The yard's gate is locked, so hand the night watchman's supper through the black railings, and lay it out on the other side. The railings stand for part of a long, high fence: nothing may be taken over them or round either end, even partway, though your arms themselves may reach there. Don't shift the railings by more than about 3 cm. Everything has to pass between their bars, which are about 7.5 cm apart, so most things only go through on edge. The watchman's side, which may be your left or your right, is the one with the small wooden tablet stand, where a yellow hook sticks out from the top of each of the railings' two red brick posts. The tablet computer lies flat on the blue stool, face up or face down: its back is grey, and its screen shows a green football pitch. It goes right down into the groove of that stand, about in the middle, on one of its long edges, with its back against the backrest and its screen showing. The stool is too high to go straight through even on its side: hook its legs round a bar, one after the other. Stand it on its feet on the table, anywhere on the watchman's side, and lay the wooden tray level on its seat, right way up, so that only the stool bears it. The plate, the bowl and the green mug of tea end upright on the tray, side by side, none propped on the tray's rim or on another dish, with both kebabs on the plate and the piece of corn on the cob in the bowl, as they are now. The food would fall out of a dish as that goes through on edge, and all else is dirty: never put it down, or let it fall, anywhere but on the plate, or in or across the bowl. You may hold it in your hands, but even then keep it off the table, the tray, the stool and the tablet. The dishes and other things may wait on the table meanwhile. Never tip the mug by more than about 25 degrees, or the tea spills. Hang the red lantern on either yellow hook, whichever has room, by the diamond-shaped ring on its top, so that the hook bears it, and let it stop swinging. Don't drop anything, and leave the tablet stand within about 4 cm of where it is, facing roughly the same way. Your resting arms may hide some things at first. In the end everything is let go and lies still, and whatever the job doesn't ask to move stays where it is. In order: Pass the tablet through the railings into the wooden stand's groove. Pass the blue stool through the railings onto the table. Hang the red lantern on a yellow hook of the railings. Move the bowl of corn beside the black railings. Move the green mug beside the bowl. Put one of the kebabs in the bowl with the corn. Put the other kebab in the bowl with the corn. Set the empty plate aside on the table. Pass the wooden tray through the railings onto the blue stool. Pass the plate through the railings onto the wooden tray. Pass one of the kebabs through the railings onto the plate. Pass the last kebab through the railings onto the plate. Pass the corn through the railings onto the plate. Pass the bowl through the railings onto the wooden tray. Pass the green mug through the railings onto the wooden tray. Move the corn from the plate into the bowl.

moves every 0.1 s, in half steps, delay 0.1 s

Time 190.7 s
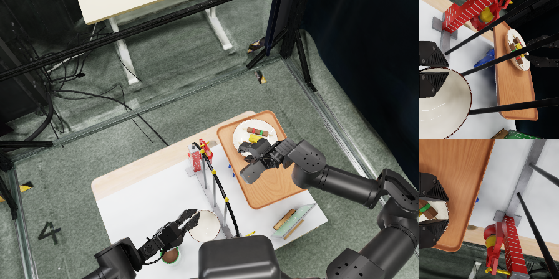C564 R527791376466587536444451567029e622725303 L482803326554551567561531427008e386738232

R475494456502520533500 L488460515534488500493e507506475
R475492458504520535500 L488458515534488500493e512512473
R477490459504520535500 L486452516536486501493
R479492457502520533500 L484450514536486501493
